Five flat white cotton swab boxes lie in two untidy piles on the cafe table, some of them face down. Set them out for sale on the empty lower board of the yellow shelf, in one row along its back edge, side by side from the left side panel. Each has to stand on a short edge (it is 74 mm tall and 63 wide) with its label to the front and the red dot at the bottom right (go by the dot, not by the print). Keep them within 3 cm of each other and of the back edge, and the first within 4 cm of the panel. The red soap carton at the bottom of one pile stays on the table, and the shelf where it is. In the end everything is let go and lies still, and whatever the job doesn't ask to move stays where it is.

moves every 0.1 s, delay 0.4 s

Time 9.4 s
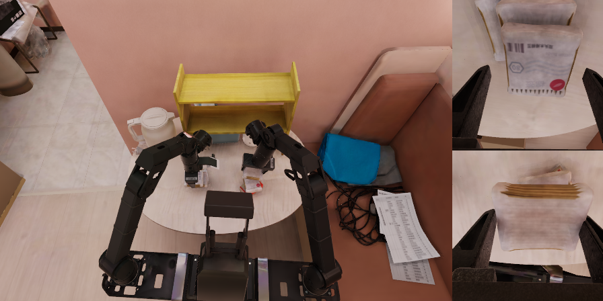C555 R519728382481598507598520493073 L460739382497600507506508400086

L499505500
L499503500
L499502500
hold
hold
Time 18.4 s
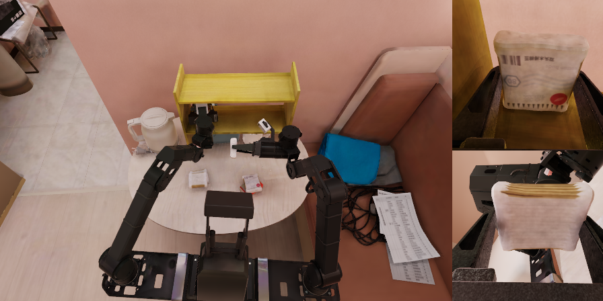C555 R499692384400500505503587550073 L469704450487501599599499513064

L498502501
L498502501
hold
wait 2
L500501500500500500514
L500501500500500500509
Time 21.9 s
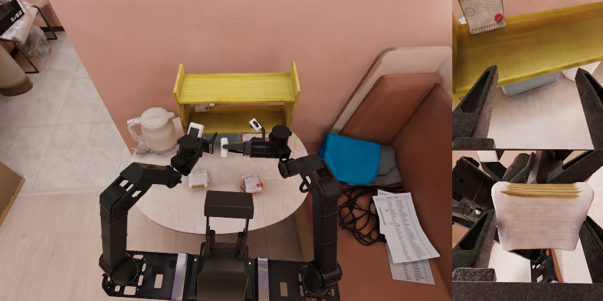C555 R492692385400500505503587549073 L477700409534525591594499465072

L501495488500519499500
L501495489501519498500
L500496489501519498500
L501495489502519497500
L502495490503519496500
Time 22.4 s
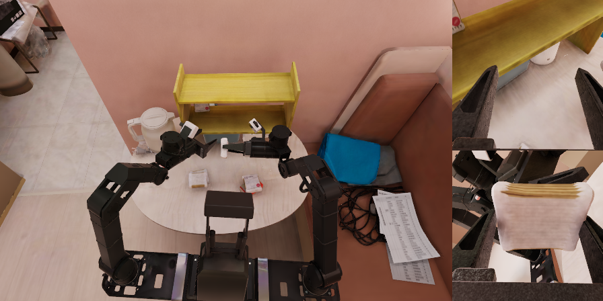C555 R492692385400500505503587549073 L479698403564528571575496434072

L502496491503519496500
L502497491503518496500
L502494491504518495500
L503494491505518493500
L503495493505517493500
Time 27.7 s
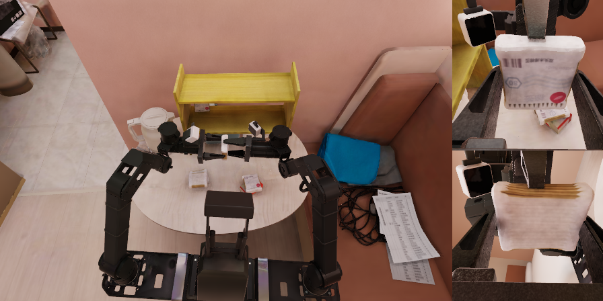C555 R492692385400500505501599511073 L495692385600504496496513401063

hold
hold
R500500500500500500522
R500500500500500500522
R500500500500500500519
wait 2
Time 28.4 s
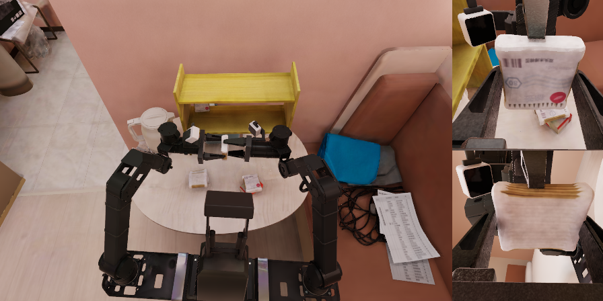C555 R492692385400500505501599511074 L495692385600504497497513401063

hold
hold
R507500500 L496500500
R515500500 L492499500
R522501500 L489500504499495502490
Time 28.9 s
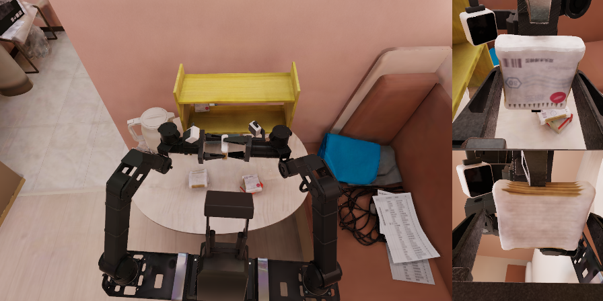C555 R492692385400500505501599511094 L495692386600504498497513401063

R524502500500501499500 L489500507499491504490
R520509499501503491500 L493500510498485506490
R515516499502505484500 L496501512496482506490
R512517498501506480500 L498501511496481506490
R512517497501505479500 L500502510496481505490
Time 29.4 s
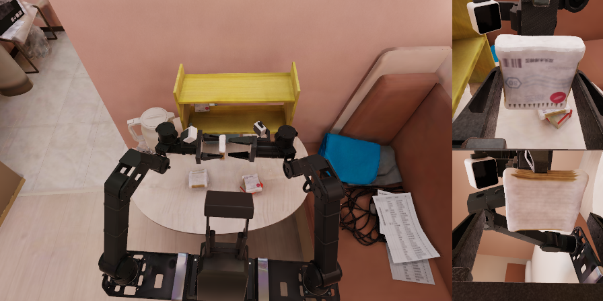C555 R498692385400500505501599512094 L492693386600505500500512401063

R512519496501504478500 L500501510497481504490
R512518496501504478500 L501502510497481503490
R510517496501503479500 L501502510498481503490
R509515496501501480500 L501502509498481502490
R509516496500500480500 L500502509498480501490
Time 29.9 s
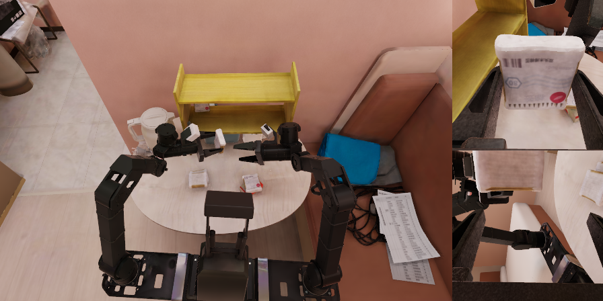C555 R504701384404527513528595515094 L490694394593516533532508406063

R509517497500500480500 L501502509499480500490
R508518497500499481500 L502502509500481500490
R508519497499499480500 L502501510501481499490
R508519497498498480500 L501502511502481498490
R508519496498497480500 L502503512502481498490
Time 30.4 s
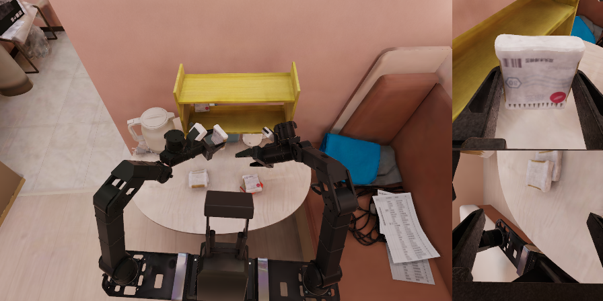C555 R510710382421559517562577514094 L489696401575521563563507423063

R509519497497497480500 L503501512503481497490
R508519496497497481500 L503500512504481496490
R508519497496497481500 L503500512505481496490
R507517496496496483500 L503501511505483496490
R504512498497497488500 L504500507504489497490
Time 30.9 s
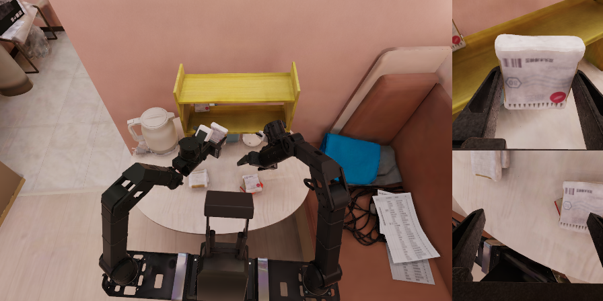C555 R515719381447584514585551514094 L488698406548519586587506450063

R503510498497498490500 L503499506504491497490
R504509499497498491500 L502498507504491497490
R504510499497498492500 L503497506504492497490
R504509499497498492500 L502499505503493498490
R502506499498498494500 L502499504503495498490
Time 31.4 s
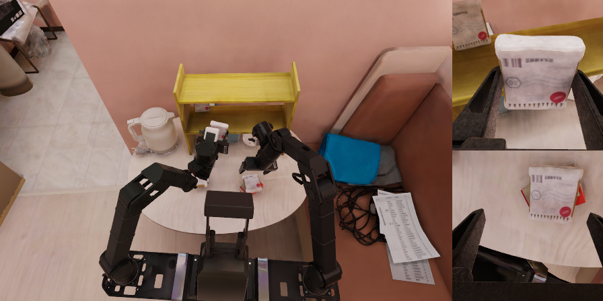C555 R519726379471596507595527516094 L488699411522512597597505477063

R501506499498498495500 L501498505504493497490
R502506499498498494500 L501499506505490497490
R502506499498498495500 L502500506505491497490
R500504499498499498500 L504500503503496498490
R500502499 L502498501
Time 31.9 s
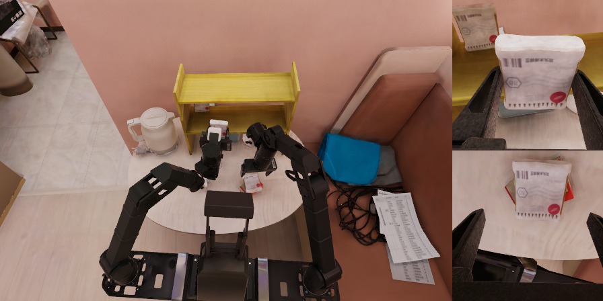C555 R521729379483599502597516517094 L487699414510506599599502490063

L501497500
L501496500
L501496500
L501496500
L501497500
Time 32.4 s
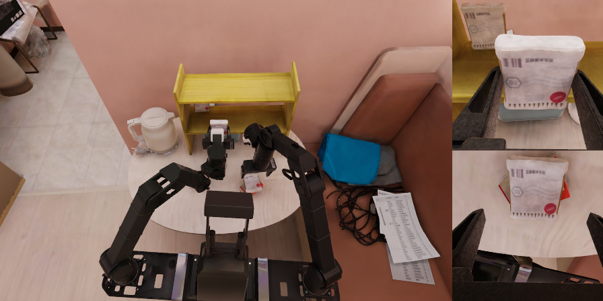C555 R522731378488599500598512518094 L488700416501502600600500499063

hold
hold
hold
hold
R500500500500500500492 L499501515
R500500500500500500492 L499502529
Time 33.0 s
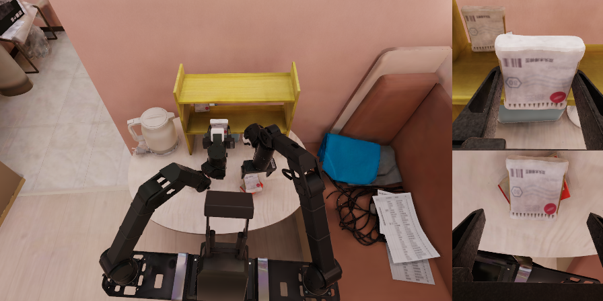C555 R522731378488599499598512518094 L488699416501501600600499499063

R500500500500500500495 L497504529
L495507531
L498505534
L497504535
L496504537
L497504539
L497503528
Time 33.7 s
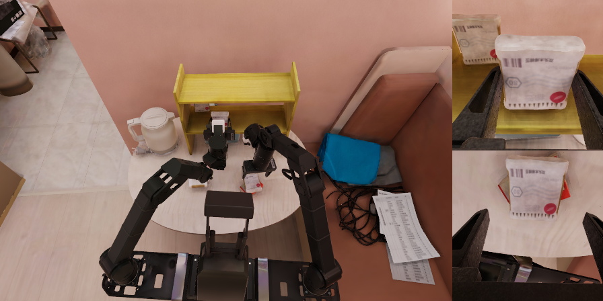C555 R522731378488599499598512518086 L489699427501501600600499499063

L496503524
L498503525
R499504500500500494500 L494501521
R497508500500500489500 L486504515
R493517500499500485500 L488507508
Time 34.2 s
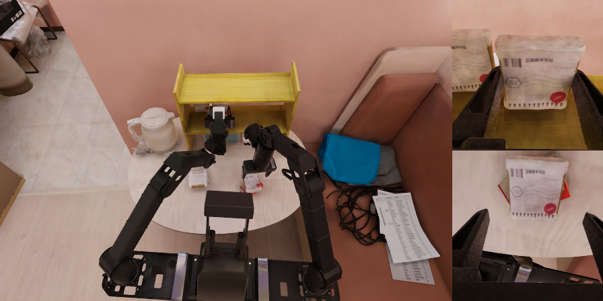C555 R522731378488599499598512518086 L488700442500501600600500500063

R493520500499500485500 L493509504
R494515500499500490500 L497508502
R497512500499500496500 L498508501
R500510501 L498507501
R501511501 L498505501
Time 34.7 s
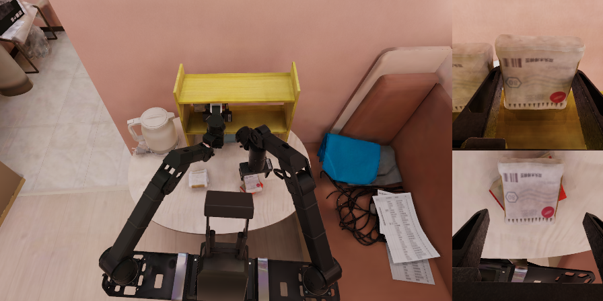C555 R521735378504600498598497517086 L485700449500500600600499500063

R502510501 L498504501
R501509501 L498504501
R501506501 L498503501
R501506500 L499502501
R501507501 L499502501
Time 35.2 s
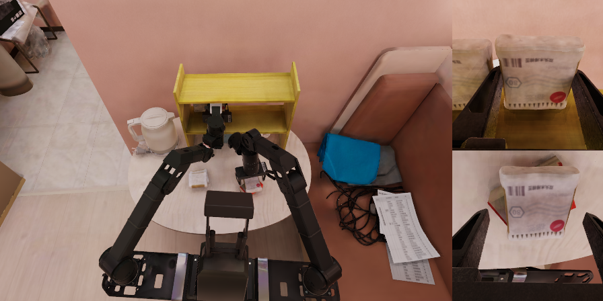C555 R520741378510599497598491518086 L485701449501500600600499499063

R501507501
R501505501
R502502501
hold
hold
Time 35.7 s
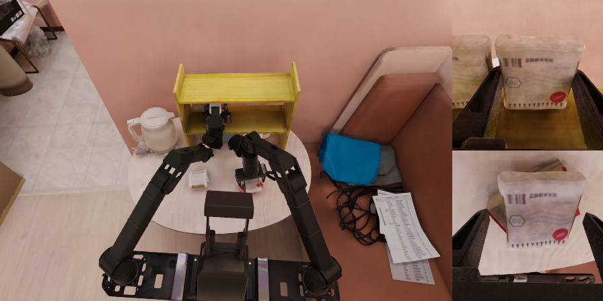C555 R520744378510599497598491518086 L485702449501501600600499499063

hold
hold
R501501501501500500460 L500500500500500500514
R502501502501500500460 L501500500500500500510
R502501501500500499460 L500500500500500500508
R501501500500500500460
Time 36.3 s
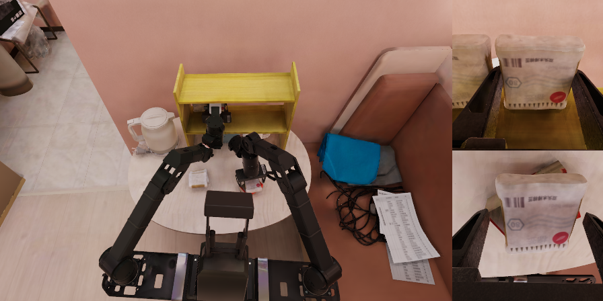C555 R520745378510599496598491518086 L485702449501501600600499499063

R500501500500500500460
R501500500500500500460
R500493500 L500499496
R498485499 L501498493
R500476504505501501490 L501498487
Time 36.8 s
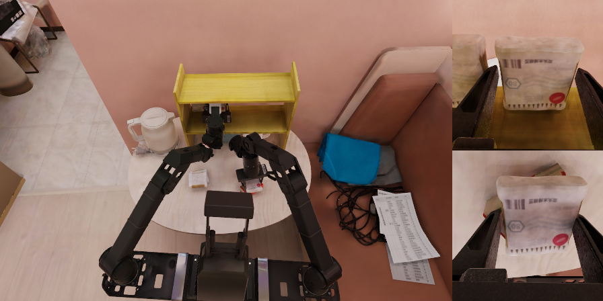C555 R520745378510599497598491518063 L485702449501501600600499499072

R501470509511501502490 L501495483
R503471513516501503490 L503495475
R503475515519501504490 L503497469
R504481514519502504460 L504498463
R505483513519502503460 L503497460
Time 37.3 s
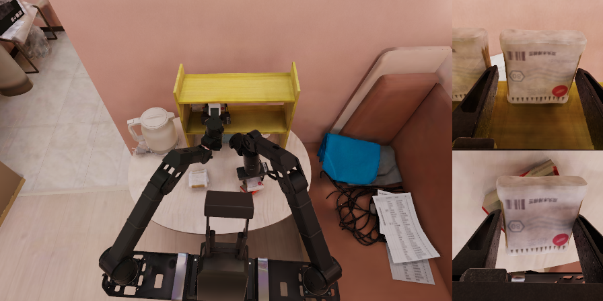C555 R521740379511599500598489517063 L484703447500501600600499500072

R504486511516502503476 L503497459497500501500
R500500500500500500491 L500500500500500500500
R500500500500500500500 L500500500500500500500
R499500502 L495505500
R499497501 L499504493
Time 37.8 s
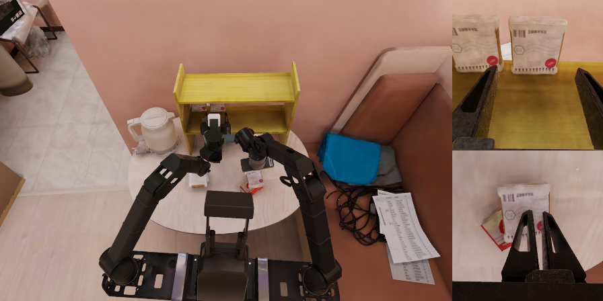C555 R524729387508595532599488510005 L484701432500501600600499500072

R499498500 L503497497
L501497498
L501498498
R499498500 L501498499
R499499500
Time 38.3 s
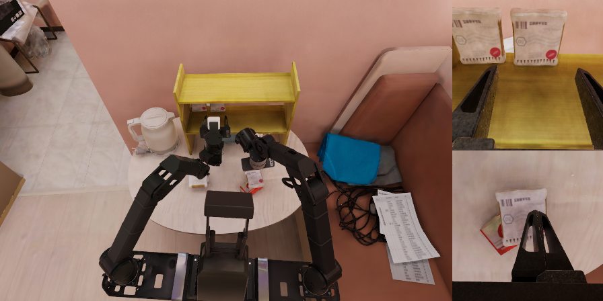C555 R524729388508594534599488510000 L484702430500502600600499500072

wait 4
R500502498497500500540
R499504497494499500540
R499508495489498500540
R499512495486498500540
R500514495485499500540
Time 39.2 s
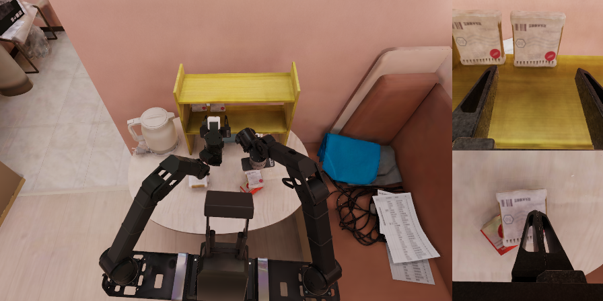C555 R524729388507594534599489510005 L484701430500502600600499500072

R499513495485499500527
R499514494485498499511
R499515495485498499500
R500517497490499500500
R501517500496500500500
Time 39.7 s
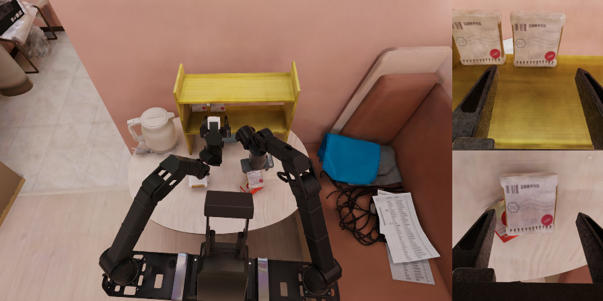C555 R523733385505599515599493514078 L484701430500502600600499500072

R501515499
R500510499
R500508499
R500508500
R500509499
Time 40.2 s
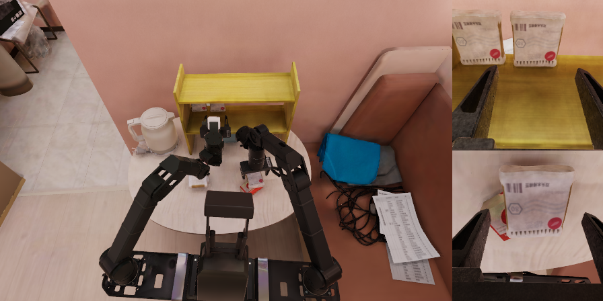C555 R523740383505600499598495517084 L484701430500502600600499500072

R501509499
R501508499
R501508499
R500505500
R500503500
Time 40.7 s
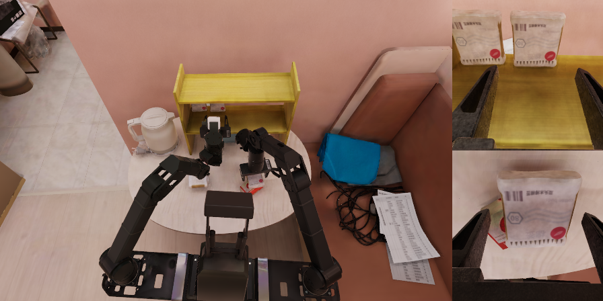C555 R523743383505600499598495517084 L484701430500502600600499500072

hold
hold
hold
hold
hold
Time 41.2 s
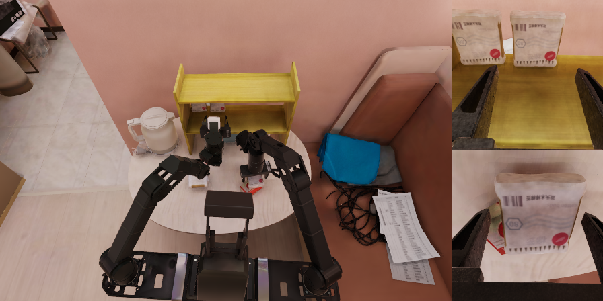C555 R523745383505600499598495517084 L484701430500502600600499500072

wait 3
R501500500499500500460 L500500500500500500528
R500500500499500500460 L500500500500500500528
R501500500500500499460 L500500500500500500518
R500500500500500499460
R500500500500500500460
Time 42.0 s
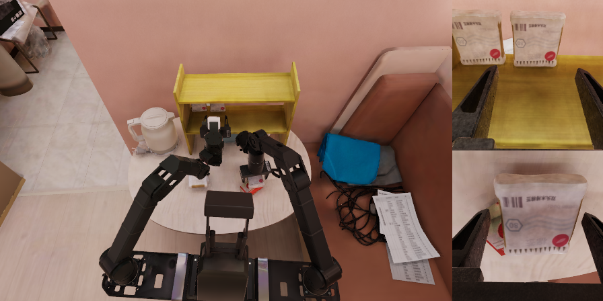C555 R523746383505600498598496518078 L484701430500502600600499500077

R500500499500500500460
hold
R500491499 L500499489
R500483500 L501498478
R501475505506501501490 L501500467496501499500
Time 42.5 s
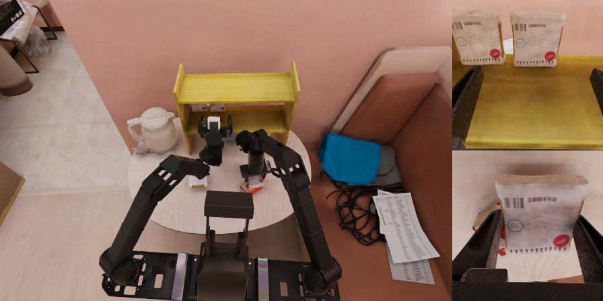C555 R523746383505600498598496518063 L484701430500502600600499500099

R501472511512501502490 L499503463492502499500
R501477509512501502490 L497503471493502499500
R502481509514502503490 L495508478488502499500
R503482512518502503490 L492515481483503498500
R504480514521502503490 L491517482480503498500
R504479514521502503490 L490513484480502497500
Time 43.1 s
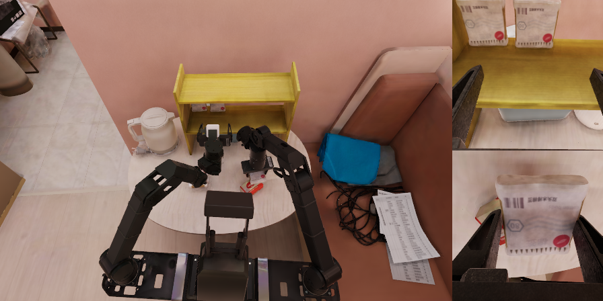C555 R524737385505600506599494516063 L484702418501508600600497499099

R504481513521503503490 L490514485479502498500
R505482513521503503490 L489512486480502498500
R504481512521502503490 L490511486481501498500
R505481513521502503490 L490512486480500498500
R504481513521502502490 L490512487480500498500
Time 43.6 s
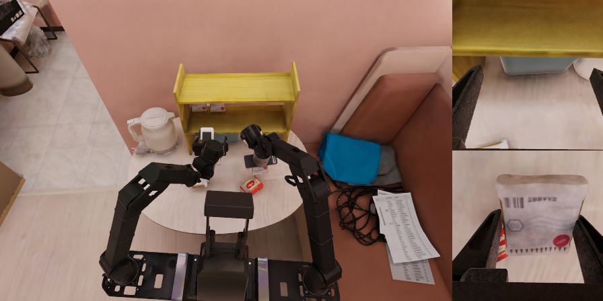C555 R526729392503593537599492510063 L481710409506538592600494496099

R505481513521503502490 L489512487480499498500
R504481512521502502490 L489512487480498498500
R505481513521502502490 L490513487480499499500
R504481513521503502490 L490515487480499500500
R505481513521503502490 L490516487480498500500
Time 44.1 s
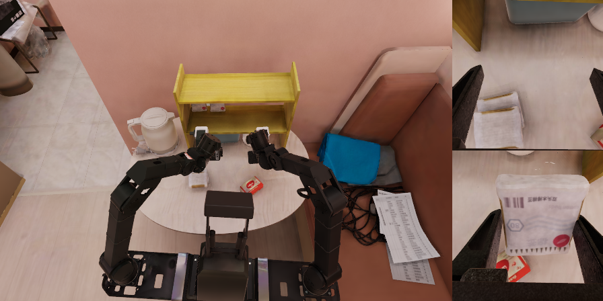C555 R529720399504574568600492502063 L476718401509568573600491497099

R504481512521503502490 L491515487480497500500
R505481512521503503490 L491515487479497500500
R505482513520503502490 L491515487480497501500
R505487511518503501490 L491513489482497501500
R504491508513502501490 L494510493487498501500
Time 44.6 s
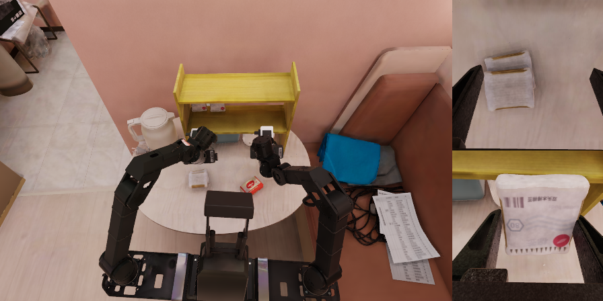C555 R532711406508545589600493495063 L471725393507589545600491501099

R504493507510502501490 L495507495490498501500
R504491507510502501490 L496506495491498500500
R503491506509502501490 L496506495492498500500
R503493505508502501490 L496506496493498501500
R502494504507501501490 L497505496493499501500
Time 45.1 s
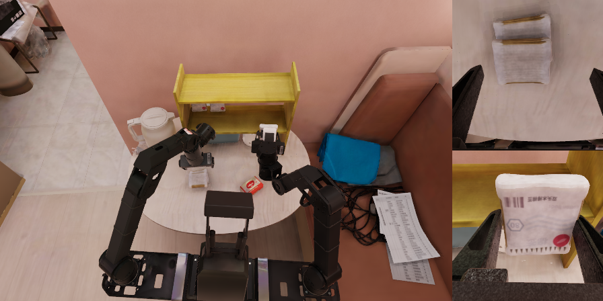C555 R534703412511517598599497489063 L467731387503598518600496506099

R503494504507501501490 L497505497494499500500
R502494504507501500490 L497505497494498500500
R502495504506501500490 L497503497495499500500
R501498502 L499502500
hold
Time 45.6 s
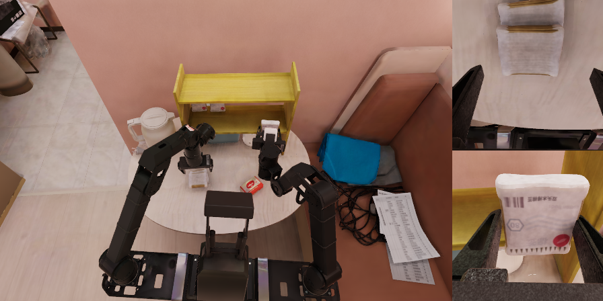C555 R535700414514504599599500486063 L466734384501600505600499508099

R501498500
R501498500
hold
hold
hold
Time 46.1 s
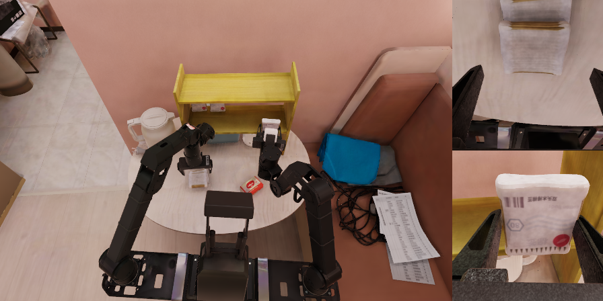C555 R535699415515498599599500485063 L465735383500600500600500509099

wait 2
R501501511 L500504499
R503503522 L499508499
R504505533499500500490 L499511498
R505506537 L499512498500501500500
R505504537 L499512499
R505503537 L499511498
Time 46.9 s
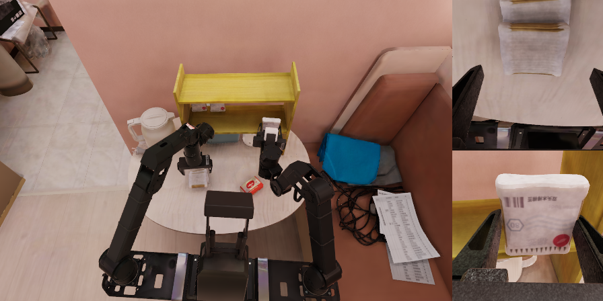C555 R536698417515497599599500485063 L465736384501600500600499510099

R503502536 L499510498
R503501530 L499508498500501500500
R502500526 L500507499
R502500522 L500507499
R501501519 L500506499
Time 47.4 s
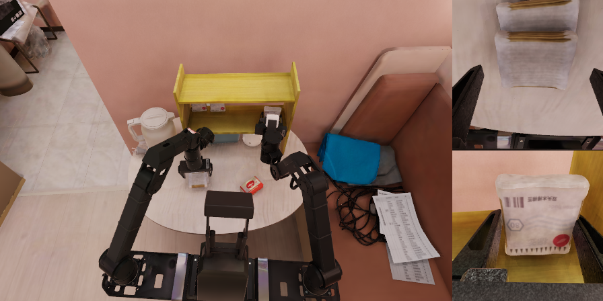C555 R539701434514498599599499486063 L465742383501600500600499509099

R501501515 L500505498
R500501512 L500505499
R501501510 L500505499
R501502509 L500504499
R501502508 L500505498
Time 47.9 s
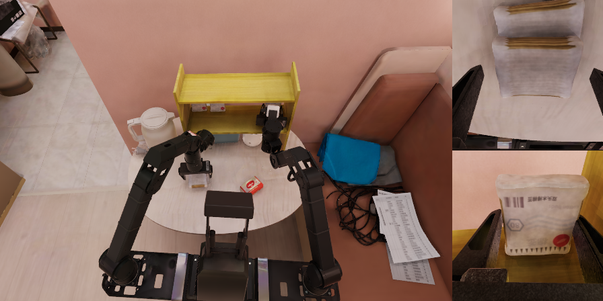C555 R540701445515498599599499485063 L465745383501600500600499508099

R500502507 L500505498
R499503504 L500505498
R499505502 L500505499
R499505501 L500504499
R499503500 L500502498
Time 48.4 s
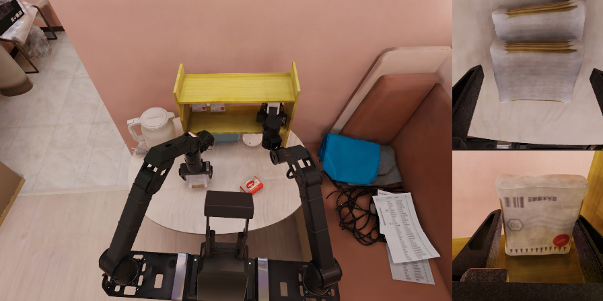C555 R541702449515498599599499485063 L465746384501600501600499508099

R499503500 L500501498
R499502501
hold
R499502500
R499502500
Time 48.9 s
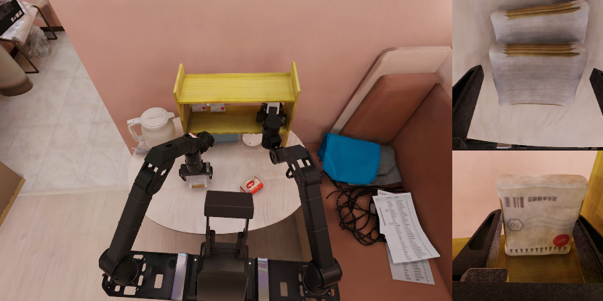C555 R541703450515498599599500485063 L465747383501600501600499508099

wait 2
R500501500499500500514 L500501500500500500460
R500502500499500500510 L500502500500500500460
R500501500499500500508 L500501500500500500460
L500500500500500501460
L500500500500500501460
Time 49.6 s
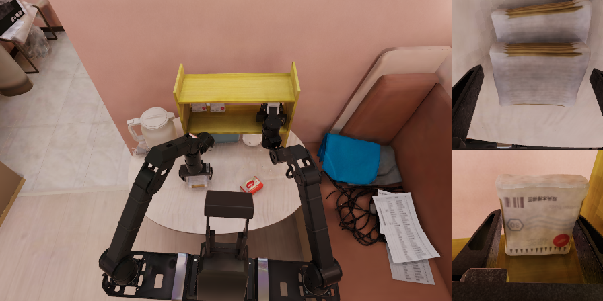C555 R541703450515498599599500485063 L465748383501600500600499508093

R500498500 L500500500500500500460
R500498496 L500494500
R500497493 L500487500
R499496488 L503478501502501497490
R498496484 L505472503503502494490
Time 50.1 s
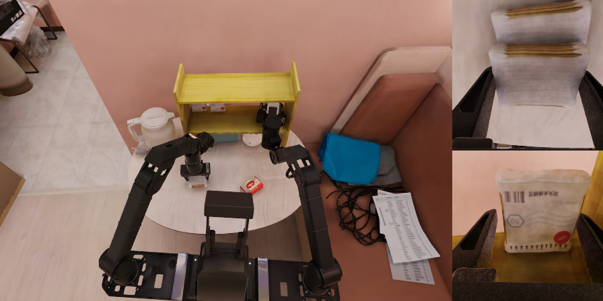C555 R541704450515499599599500485072 L465748383501600500600499508074

R496497476 L508471503505504489490
R496497470 L510474504506504486490
R495497464 L509479504506504485490
R496497461 L508482502506504486490
R497499474 L504489501504502491490
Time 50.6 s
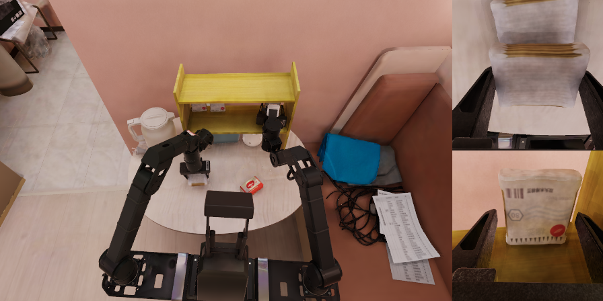C555 R541703445515499599599500485072 L466741383506600501600494505074

R497499474497499499500 L503490500503502493490
R497498468495499499500 L505491501503502492490
R496495460494499500500 L505489502503502491490
R495496472496499501500 L503491502503502494490
R492498477494492499500 L504488502504503491490
